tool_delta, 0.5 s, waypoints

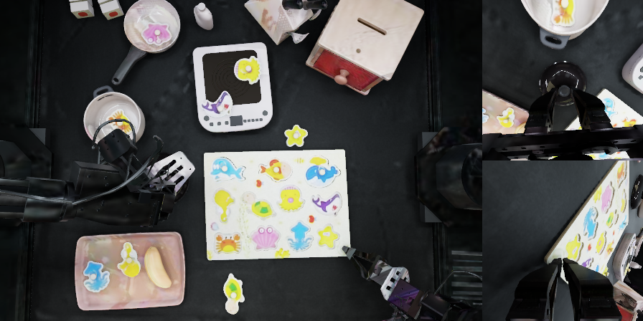R 230 653 -142, -63 67 39, -57 -74 37, 0. L -150 641 4, -15 97 18, 77 0 64, 22. Camera 677, 2 100 7, 100 -2 0

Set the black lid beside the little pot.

R495493503503498499500 L500499498500500500513
